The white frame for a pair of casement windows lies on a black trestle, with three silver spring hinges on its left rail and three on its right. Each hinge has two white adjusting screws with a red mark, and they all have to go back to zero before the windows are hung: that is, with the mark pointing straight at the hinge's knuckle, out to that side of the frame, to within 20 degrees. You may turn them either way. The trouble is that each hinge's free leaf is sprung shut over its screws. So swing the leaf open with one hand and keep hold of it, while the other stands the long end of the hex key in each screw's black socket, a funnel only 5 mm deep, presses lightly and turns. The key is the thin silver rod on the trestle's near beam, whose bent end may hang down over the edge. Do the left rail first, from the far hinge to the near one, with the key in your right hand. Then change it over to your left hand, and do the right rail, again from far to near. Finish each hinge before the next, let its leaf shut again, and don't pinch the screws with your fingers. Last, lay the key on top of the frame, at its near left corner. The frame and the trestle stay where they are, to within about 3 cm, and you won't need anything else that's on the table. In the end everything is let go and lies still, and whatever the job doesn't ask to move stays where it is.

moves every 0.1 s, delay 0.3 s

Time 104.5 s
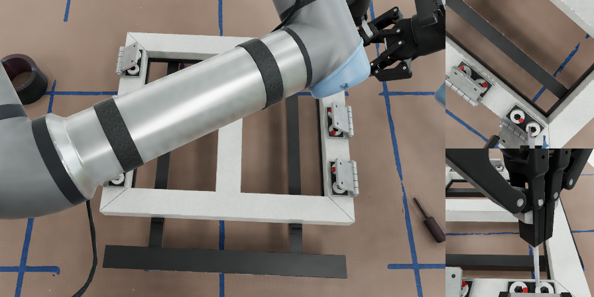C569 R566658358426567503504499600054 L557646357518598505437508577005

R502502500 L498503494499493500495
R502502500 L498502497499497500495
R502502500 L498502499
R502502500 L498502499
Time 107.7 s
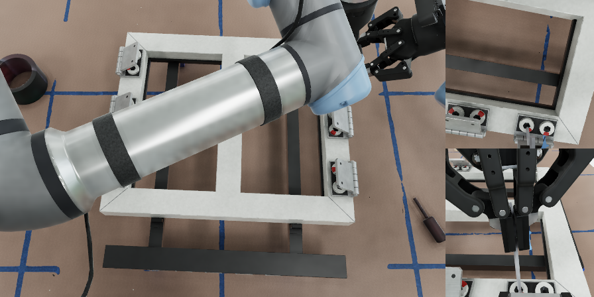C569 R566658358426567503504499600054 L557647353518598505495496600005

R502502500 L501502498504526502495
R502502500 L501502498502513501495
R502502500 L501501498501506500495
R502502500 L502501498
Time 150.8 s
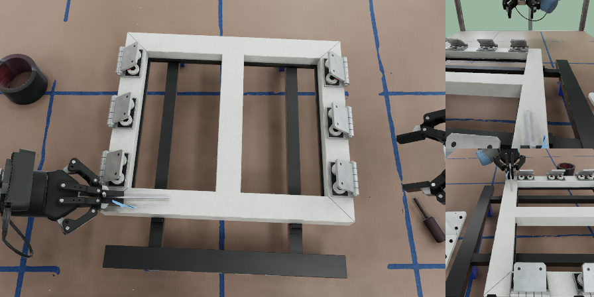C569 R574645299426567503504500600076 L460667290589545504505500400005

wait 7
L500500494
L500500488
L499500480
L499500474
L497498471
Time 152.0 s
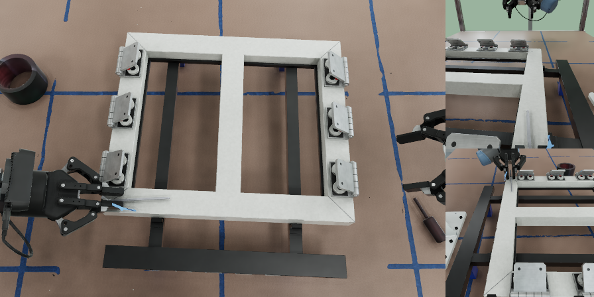C569 R574645299426567503504500600076 L460666290589545504505500400016

L495496470
L485484473
L476472477
L463459484
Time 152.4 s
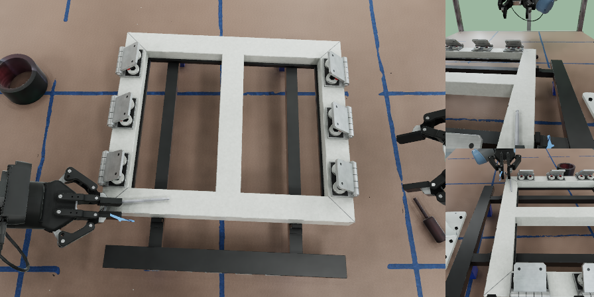C569 R574645299426567503504500600076 L460666285589545504505500400016

L453449491
L454453496
L457460499
L469472499
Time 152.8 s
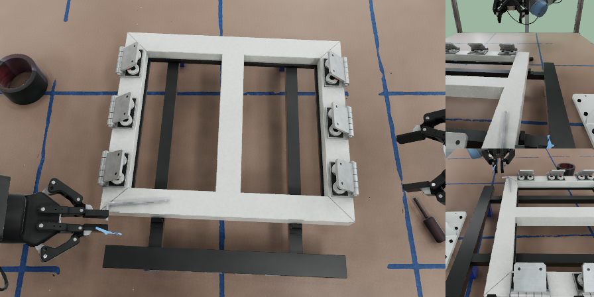C569 R574645299426567503504500600076 L454660279589545504505500400016

L480483500
L489491500
L495495500
L498498500
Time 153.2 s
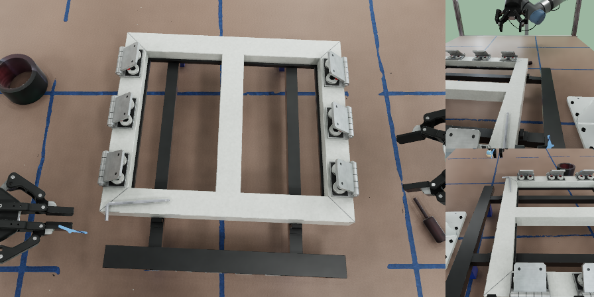C569 R574645299426567503504500600076 L444651278589545504505500400016

hold
hold
hold
hold
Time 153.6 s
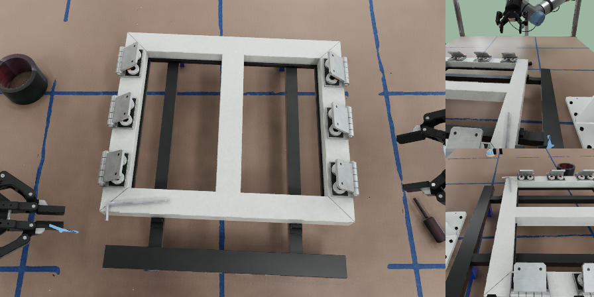C569 R574645299426567503504500600076 L442649278589545504505500400016

hold
hold
hold
hold
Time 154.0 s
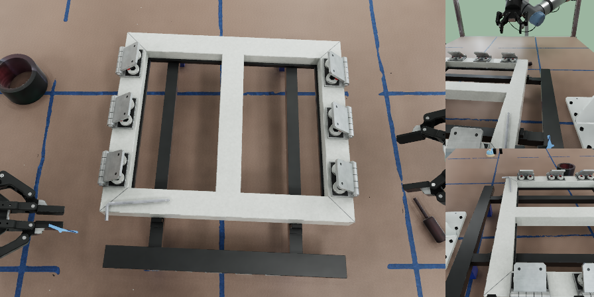C569 R574645299426567503504500600076 L442649278589545504505500400016

hold
hold
hold
hold
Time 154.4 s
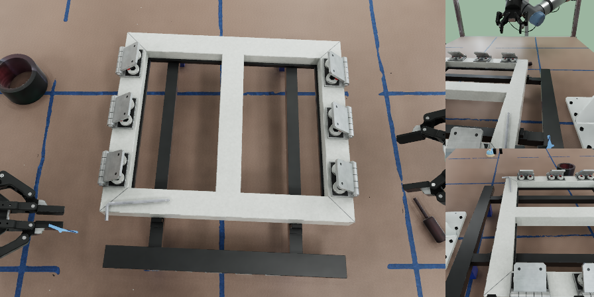C569 R574645299426567503504500600076 L442649278589545504505500400016

hold
hold
hold
hold
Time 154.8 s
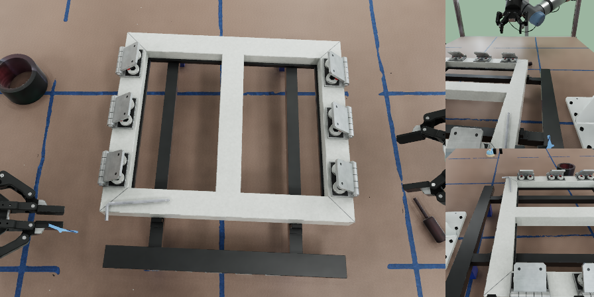C569 R574645299426567503504500600076 L442649278589545504505500400016

done
